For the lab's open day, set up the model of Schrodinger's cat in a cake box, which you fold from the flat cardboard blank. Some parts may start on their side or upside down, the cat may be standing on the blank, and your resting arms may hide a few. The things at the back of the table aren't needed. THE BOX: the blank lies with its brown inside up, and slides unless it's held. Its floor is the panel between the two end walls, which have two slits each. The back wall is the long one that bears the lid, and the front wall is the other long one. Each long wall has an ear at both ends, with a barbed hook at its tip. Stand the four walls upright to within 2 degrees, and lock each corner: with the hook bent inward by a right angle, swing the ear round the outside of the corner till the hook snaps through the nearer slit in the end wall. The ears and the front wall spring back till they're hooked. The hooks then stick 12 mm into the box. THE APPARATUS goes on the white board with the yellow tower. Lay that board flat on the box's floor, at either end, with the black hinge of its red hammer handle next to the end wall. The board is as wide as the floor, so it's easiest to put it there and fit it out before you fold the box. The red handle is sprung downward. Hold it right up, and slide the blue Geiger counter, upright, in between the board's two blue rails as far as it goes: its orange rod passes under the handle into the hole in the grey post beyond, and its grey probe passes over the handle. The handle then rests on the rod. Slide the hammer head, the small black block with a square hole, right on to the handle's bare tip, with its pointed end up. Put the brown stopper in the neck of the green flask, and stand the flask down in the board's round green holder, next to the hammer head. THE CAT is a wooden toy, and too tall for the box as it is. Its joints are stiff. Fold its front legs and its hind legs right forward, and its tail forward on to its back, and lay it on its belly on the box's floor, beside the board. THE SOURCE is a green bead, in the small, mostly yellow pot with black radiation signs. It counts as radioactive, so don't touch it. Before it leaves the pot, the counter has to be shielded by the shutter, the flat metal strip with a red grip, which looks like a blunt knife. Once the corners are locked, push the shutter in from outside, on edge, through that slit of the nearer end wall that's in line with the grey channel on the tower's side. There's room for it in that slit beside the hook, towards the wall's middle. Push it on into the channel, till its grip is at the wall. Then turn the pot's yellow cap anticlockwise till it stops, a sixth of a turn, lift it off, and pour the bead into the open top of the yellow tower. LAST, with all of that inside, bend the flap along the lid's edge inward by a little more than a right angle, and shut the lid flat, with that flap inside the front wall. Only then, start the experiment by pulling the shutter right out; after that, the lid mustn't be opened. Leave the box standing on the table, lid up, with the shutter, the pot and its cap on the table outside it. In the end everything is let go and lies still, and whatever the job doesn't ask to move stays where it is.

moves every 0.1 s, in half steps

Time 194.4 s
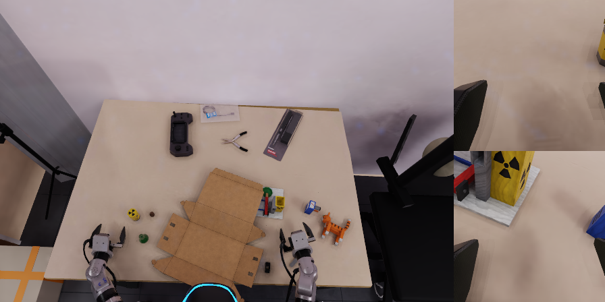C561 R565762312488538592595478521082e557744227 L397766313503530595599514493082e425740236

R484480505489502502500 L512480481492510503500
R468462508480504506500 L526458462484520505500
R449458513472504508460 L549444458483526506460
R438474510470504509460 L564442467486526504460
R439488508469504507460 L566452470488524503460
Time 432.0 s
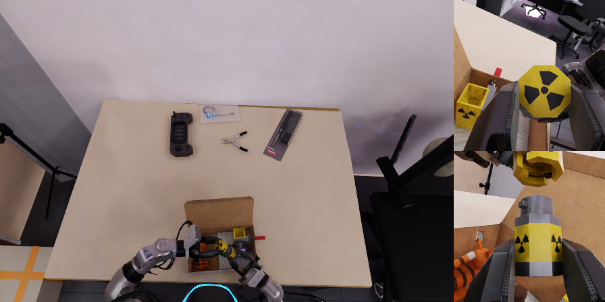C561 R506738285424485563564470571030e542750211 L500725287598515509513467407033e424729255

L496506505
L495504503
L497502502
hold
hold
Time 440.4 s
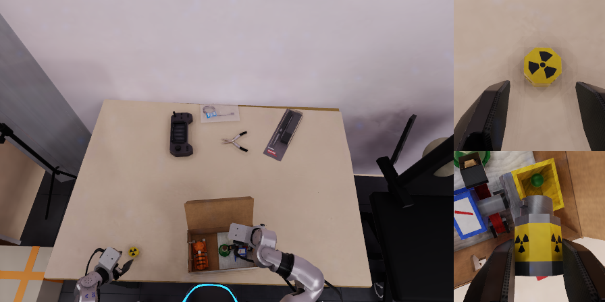C561 R523748299482595525522479595030e560711262 L416763286537571560585500448048e414717217

R500496507
R500496504
hold
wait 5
R502488499505500511490 L520482513504508495500
R503478498508500521490 L539462528510518489500
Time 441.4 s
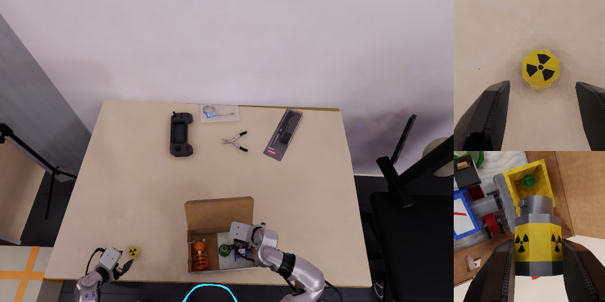C561 R524747301479594528524477594030e561711261 L418761286539570560584499446048e414717218

R503474498509500525490 L546456532511520488500
R510472494507504526490 L549452533513522487481
R525472491507510526490 L553450533512524485481
R529476489505512523490 L551454532511522488488
R540486489505512523490 L551456529510522486500
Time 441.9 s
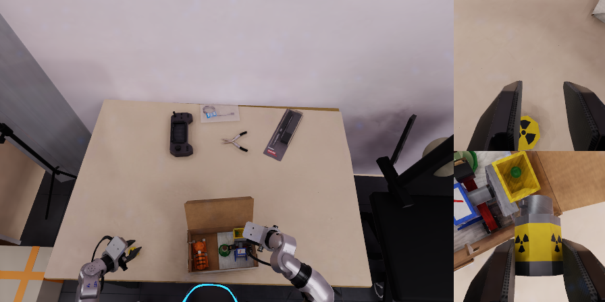C561 R529742299466587535535478591030e567715252 L428751294555559559574498433030e413717223

R556502484502516522490 L551456529510522486500
R563508484501518521490 L551456529510522486500
R562506490506516520490 L546460528509520487500
R563512491504514518490 L546460528508520486500
R570520487504516518490 L546458528510522486500
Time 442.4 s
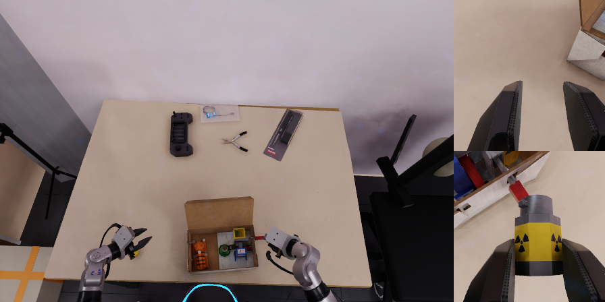C561 R544748295460583539551485585030e571720238 L439740301570547554562498421030e413717231

R543508494504508514490 L531476516505514490500
R542514492503508512490 L531478516505514492500
R549524491501510513490 L537468522506516491500
R564540481499514517490 L545456531510520489500
R542524488500510512490 L528476518504514491500
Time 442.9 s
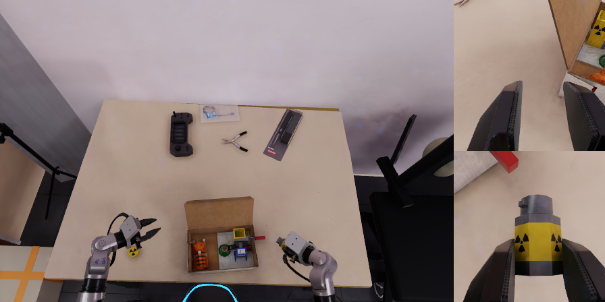C561 R556753293454577544561491579030e571725230 L448732307580537547551500414030e414718239

R543528490502510511490 L531478519504514491500
R546538488500512512490 L538470523505518490500
R557550481498516515490 L547458530510520489500
R549548484498514515490 L541468528508520490500
R536546487500512514490 L538474526506518491500
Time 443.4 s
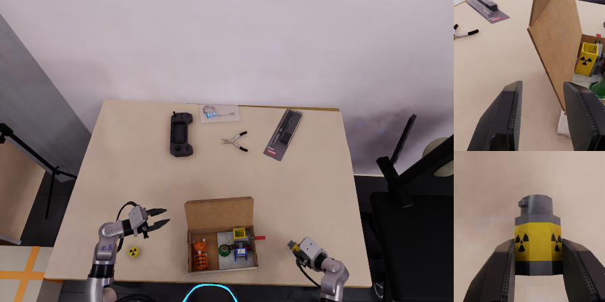C561 R566762292453572550570497571030e569729227 L457723312589525538539502408030e417719249

R528542488499510513490 L534474524506516494500
R517530489498506508490e501500497 L523482518503512498500
R507518493e505492497 L518486514503510498500
R499508494 L517486513503508498500
R492502495 L516484511505506497500
